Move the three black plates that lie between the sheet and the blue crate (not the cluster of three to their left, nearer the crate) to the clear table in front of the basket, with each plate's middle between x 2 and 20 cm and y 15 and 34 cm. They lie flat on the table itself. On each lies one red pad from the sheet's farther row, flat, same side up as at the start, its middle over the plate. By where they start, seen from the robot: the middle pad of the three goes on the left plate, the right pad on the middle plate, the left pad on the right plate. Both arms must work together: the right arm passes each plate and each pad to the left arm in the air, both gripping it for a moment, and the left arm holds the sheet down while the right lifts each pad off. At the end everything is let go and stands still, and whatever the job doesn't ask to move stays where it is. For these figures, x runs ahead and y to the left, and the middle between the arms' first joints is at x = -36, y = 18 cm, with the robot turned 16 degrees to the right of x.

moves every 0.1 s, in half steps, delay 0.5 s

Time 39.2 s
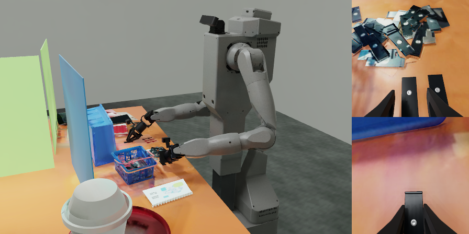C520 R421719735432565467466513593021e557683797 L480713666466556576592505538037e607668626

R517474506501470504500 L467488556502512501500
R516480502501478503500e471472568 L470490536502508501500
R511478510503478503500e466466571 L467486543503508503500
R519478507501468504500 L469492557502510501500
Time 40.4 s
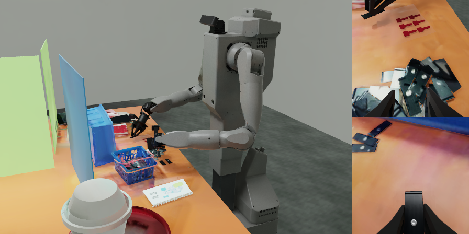C520 R434711735461565435421514560021e542668835 L466708695481552583598505520037e584673637

R522488499501468504500 L472498560502512501500
R517488495499476502500 L473498539501508503500
R507488505501478504500 L473494545501506503500
R514488503500472506500 L475500557502508501500
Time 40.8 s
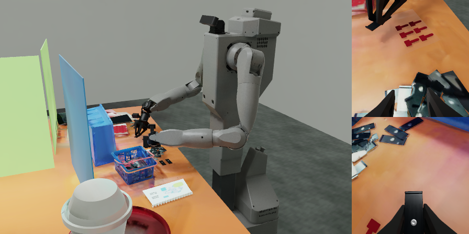C520 R438709736473565429412513545021e536662843 L461707704485551585599506514037e576673642

R513490500501478504500 L480504544502506501500
R506490502501484504500 L484496545
R511492498501482504500 L487500540
R514492497501480503500 L485504535500502500500
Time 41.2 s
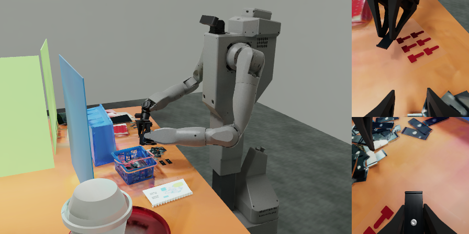C520 R443709735486564425405513529021e531657847 L456707713489549586599506509037e568673648

R507492498499484504500 L486504527
R498490499499490504500 L489502519
R503492499501490504500 L492498521
R505494498501488503500 L495500519
